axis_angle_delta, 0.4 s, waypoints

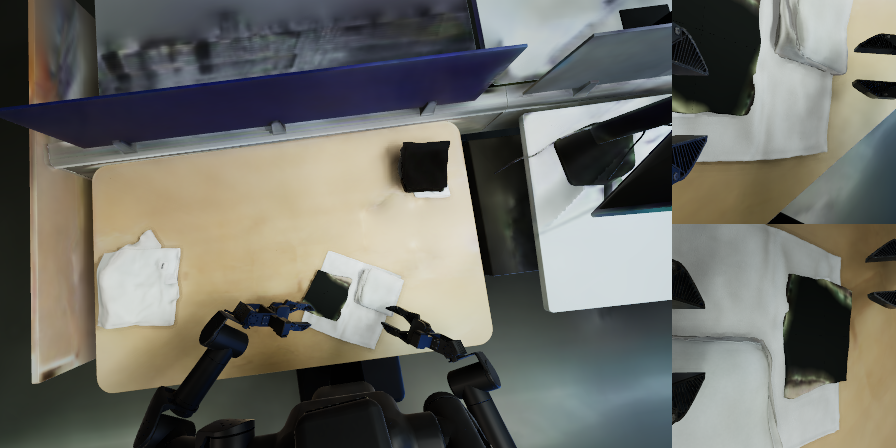R 147 -187 68, 33 67 -67, 90 -44 0, 50. L 178 96 83, -27 -70 -66, -93 37 -1, 49. Camera 398 -36 1131, 10 0 -100, -12 -99 -1

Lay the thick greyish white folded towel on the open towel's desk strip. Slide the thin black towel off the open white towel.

right position: 0.0 0.0 -0.2; gripper: 4.9
left position: -0.8 -1.8 -3.3; rotation: 0.08 -0.01 -1.00 6.3; gripper: 4.9
